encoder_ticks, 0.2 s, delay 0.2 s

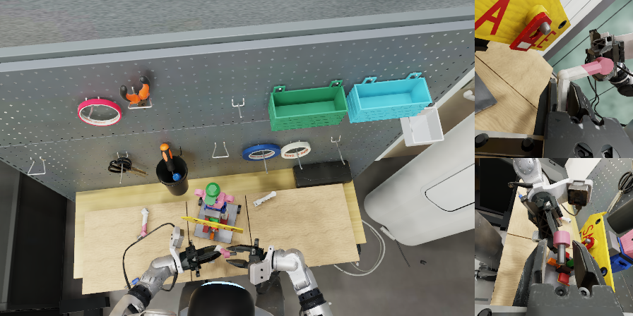R joints -8 -27 21 -11 -1 -19 61, 184 12 225, 6 96 -27, 89 8 46, 29. L joints -2 43 -34 7 -61 -5 -54, 198 45 178, 36 -93 2, -74 -27 61, 13. Camera 75 -10 1257, 36 2 -93, 8 -100 1
1960,1743,2282,1926,2039,1828,2738,29,2024,2543,1667,2122,1355,1995,1434,13

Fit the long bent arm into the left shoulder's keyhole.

1972,1712,2253,1919,2082,1811,2760,29,2024,2543,1667,2123,1355,1995,1434,0
